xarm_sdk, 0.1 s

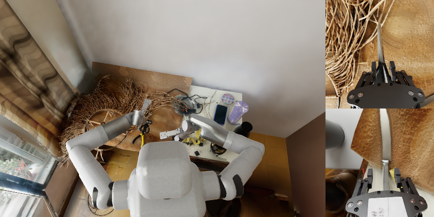R 321 -75 58, -3 34 -94, 99 10 0, 40. L 477 91 80, 38 -13 -91, -33 -94 0, 25. Camera -94 18 1224, 50 -3 -86, -7 -100 0
right.set_servo_cartesian([320.9, -74.9, 58.0, 179.7, -20.0, 96.0])
right.set_gripper_position(482)
left.set_servo_cartesian([477.2, 91.4, 79.6, -179.8, -24.0, -19.3])
left.set_gripper_position(303)

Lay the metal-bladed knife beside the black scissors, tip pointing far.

right.set_servo_cartesian([320.3, -74.7, 57.6, 179.8, -20.1, 96.0])
left.set_servo_cartesian([477.1, 91.2, 79.7, -179.8, -24.0, -19.3])
left.set_gripper_position(0)
